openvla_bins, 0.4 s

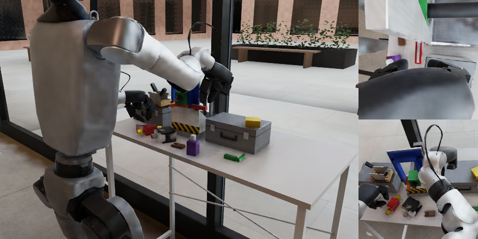R 89 -60 982, -31 91 28, 55 -7 83, 32, tips -25 67 129, -26 107 126, -56 47 56. L -122 0 1112, 36 90 24, 86 -42 30, 7, tips 9 71 122, 6 81 126, 44 34 51. Camera 381, 0 -95 -30

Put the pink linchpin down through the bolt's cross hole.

128 128 128 128 128 128 76 128 128 128 128 128 128 128 128 128 107 133 145 143 151 196 37 128 128 128 128 128 128 128 128 128
